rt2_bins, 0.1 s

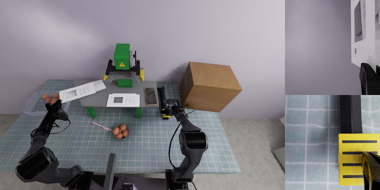R 416 -288 85, 47 1 -88, 2 -100 0, 0. L 384 452 247, 100 -1 -1, -1 1 -100, 2. Camera -69 -65 893, 63 -2 -78, 0 -100 3

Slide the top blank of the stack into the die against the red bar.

0 128 128 128 128 128 128 255 126 108 134 128 127 118 255
